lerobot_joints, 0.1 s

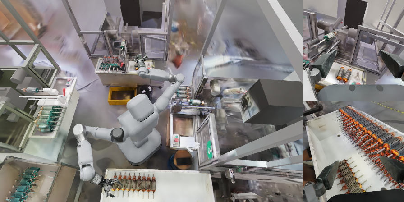R joints -137 52 112 122 56 -31 -49, 302 -451 490, 74 32 -59, 39 -92 -1, 88. L joints -10 15 -121 -120 109 25 79, -578 433 754, -85 50 -15, 47 86 20, 88. Camera 440 -235 1852, -39 32 -86, 63 78 0
{"right_j1.pos": -137.4, "right_j2.pos": 51.6, "right_j3.pos": 112.4, "right_j4.pos": 122.0, "right_j5.pos": 55.7, "right_j6.pos": -31.3, "right_j7.pos": -48.5, "right_grip.pos": 100, "left_j1.pos": -9.7, "left_j2.pos": 15.1, "left_j3.pos": -121.1, "left_j4.pos": -119.7, "left_j5.pos": 109.4, "left_j6.pos": 25.5, "left_j7.pos": 79.0, "left_grip.pos": 100}

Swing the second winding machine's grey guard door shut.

{"right_j1.pos": -137.4, "right_j2.pos": 51.6, "right_j3.pos": 112.4, "right_j4.pos": 122.0, "right_j5.pos": 55.7, "right_j6.pos": -31.3, "right_j7.pos": -48.5, "right_grip.pos": 100, "left_j1.pos": -5.2, "left_j2.pos": 15.4, "left_j3.pos": -126.5, "left_j4.pos": -119.2, "left_j5.pos": 110.8, "left_j6.pos": 24.5, "left_j7.pos": 78.9, "left_grip.pos": 100}
